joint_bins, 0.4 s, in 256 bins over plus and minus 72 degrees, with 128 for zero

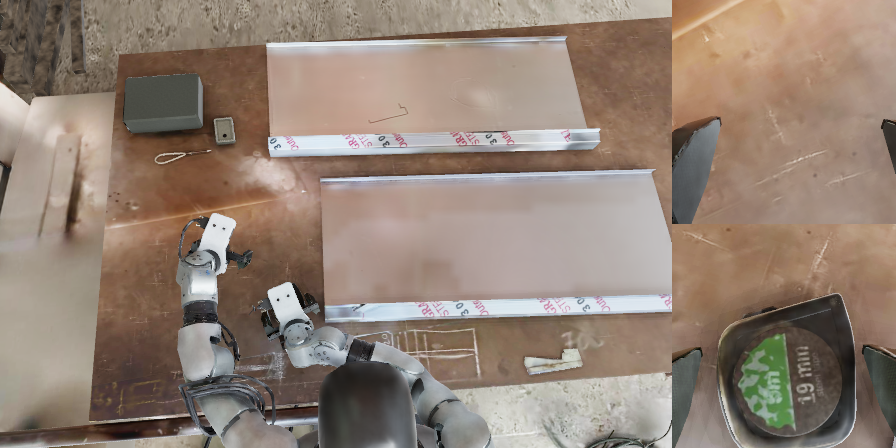R joints -67 13 52 33 71 31 -57, 299 137 42, 65 23 -72, 33 -94 0, 82. L joints -74 51 -44 55 -39 40 -38, 419 251 77, 56 -25 -79, -40 -92 0, 81. Camera 36 50 1126, 38 -2 -93, -4 -100 0

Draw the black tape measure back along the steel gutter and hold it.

127 130 129 137 126 124 134 255 128 128 128 128 128 128 128 255
